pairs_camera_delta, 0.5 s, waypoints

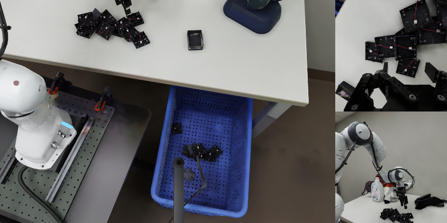R -175 -410 968, 12 52 84, -55 -67 50, 78. Camera 831, 0 -39 -92

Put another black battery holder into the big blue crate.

position x=+40 y=-4 z=+66 rotation rx=+9.2 ry=-1.3 rz=+11.6 grip=-1
